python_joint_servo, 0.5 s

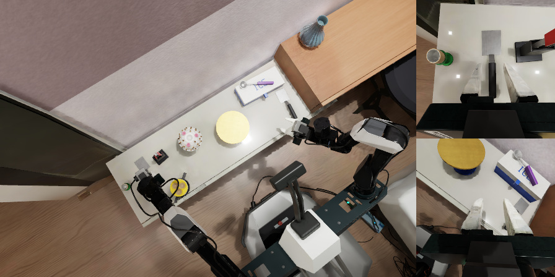R joints 24 78 -18 -57 -6 -27, 354 -213 141, 76 32 -56, 50 -84 21, 40. L joints 10 107 -77 -14 -9 1, 533 395 58, 65 2 -76, 2 -100 -1, 41. Camera 350 197 1418, 12 -8 -99, -59 -81 0
right.servo_j([0.425, 1.365, -0.313, -0.995, -0.111, -0.478])
right.gripper.move(0.040)
left.servo_j([0.174, 1.876, -1.344, -0.248, -0.158, 0.018])
left.gripper.move(0.041)

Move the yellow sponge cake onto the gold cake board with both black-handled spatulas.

right.servo_j([0.298, 1.497, -0.330, -1.100, -0.217, -0.184])
right.gripper.move(0.041)
